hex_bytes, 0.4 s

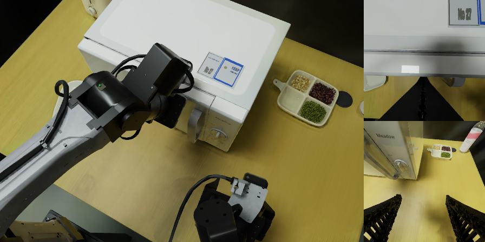R 119 588 82, 30 63 72, 92 -1 -38, 89. L -27 546 271, 23 85 47, 88 1 -47, 0. Camera 765, 0 93 38, 100 0 0

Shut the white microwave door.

8008008008008008000C471C7F15DA80A7FD801C89
